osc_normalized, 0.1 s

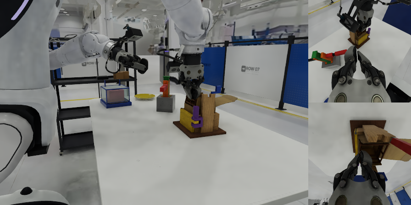R 514 -156 120, 6 4 -100, 100 -6 5, 2. L 396 4 211, 61 -70 -37, -75 -66 2, 0. Camera 161 -746 267, 33 91 -24, 94 -34 0

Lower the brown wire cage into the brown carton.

[-0.002, 0.002, -0.017, 0.000, 0.000, 0.000, 1.00, 0.000, 0.000, 0.000, 0.000, 0.000, 0.000, 1.00]
